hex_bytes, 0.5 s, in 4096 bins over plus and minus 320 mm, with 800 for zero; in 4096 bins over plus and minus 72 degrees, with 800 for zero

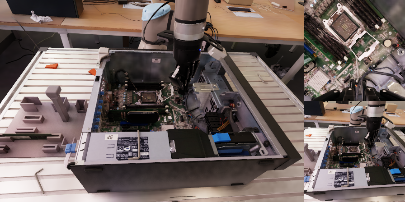R 128 364 403, 12 99 -10, 66 -1 75, 14. Camera 484, 5 73 69, 100 -7 0

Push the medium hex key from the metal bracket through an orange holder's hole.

80B8038587FC7DB7BBD9D
